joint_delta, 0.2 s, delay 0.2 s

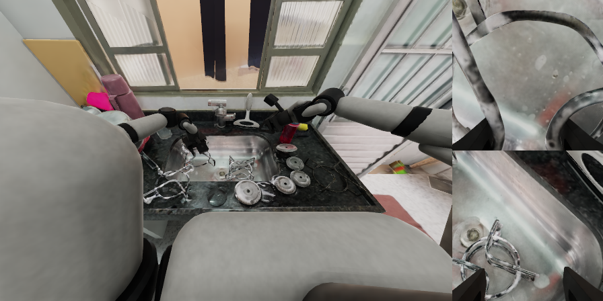R joints -53 62 -50 -114 63 39 -14, 547 -119 147, 46 54 -71, 76 -66 -1, 53. L joints -47 46 -47 -84 -29 -33 -80, 517 204 6, -7 -3 -100, -57 82 2, 43. Torso joints 699. Base. Camera 64 58 488, 69 -1 -72, 0 -100 1

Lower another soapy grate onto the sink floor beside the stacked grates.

R500500500500500500500501 L542459509555430484543457 B500500500
